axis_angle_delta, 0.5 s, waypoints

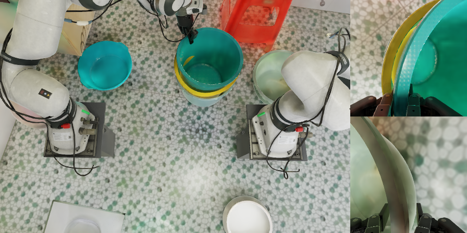R 269 -758 102, 20 36 -91, -45 -80 -41, 47. L 441 -75 350, -26 -22 -94, -71 -61 34, 20. Camera -274 -15 1457, 27 1 -96, 1 -100 0

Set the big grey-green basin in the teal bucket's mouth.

right position: 0.1 0.0 0.1; rotation: -0.98 0.10 0.18 0.2; gripper: 0.0
left position: 0.7 0.7 2.4; rotation: -0.37 -0.72 0.59 0.4; gripper: 4.5
